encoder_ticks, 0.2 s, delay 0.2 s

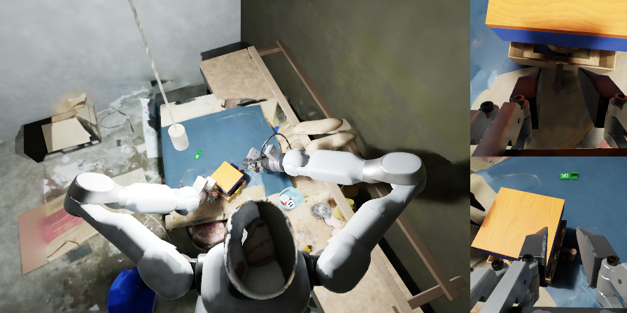R joints 43 45 -99 109 87 -12 -1, 502 2 253, 38 64 -67, 88 -47 4, 27. L joints -45 -40 118 -122 -101 6 -29, 420 149 125, 46 -29 -84, -57 -82 -3, 34. Camera -86 40 1342, 50 0 -87, -3 -100 -2
2542,2557,927,3291,3034,1914,2039,27,1536,1591,3385,656,901,2118,1713,34

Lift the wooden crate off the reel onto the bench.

2517,2639,914,3131,2998,1911,1908,26,1620,1650,3424,622,1040,1951,1635,33
